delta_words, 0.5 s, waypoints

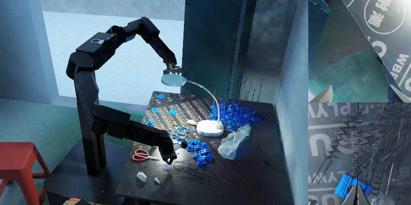R 78 1167 1171, 18 98 5, 27 0 -96, 1. L 133 1131 1919, 19 96 -19, -71 0 -70, 59. Camera 1204, 0 56 83, 100 0 0

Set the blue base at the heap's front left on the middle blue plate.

R right 4 down 11 near 6 ccw 2 tipleft 1 close 1 L right 0 open 1
